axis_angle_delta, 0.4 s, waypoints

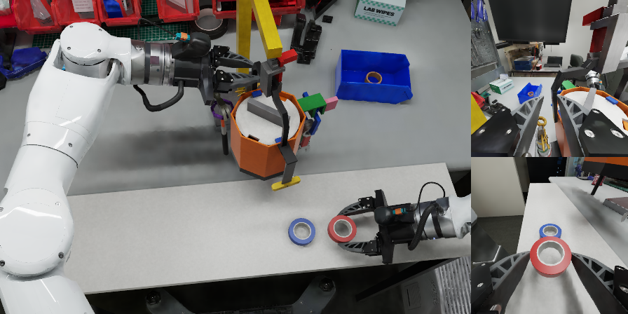R 321 -196 44, 12 81 -58, 99 -15 0, 58. L 569 -23 275, 3 -97 -25, -100 -3 0, 21. Camera 94 51 899, 44 -4 -90, -8 -100 0

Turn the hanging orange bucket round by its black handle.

right position: 0.5 3.3 -0.2; gripper: 1.8
left position: -0.2 2.9 0.7; rotation: 0.12 0.32 0.94 0.8
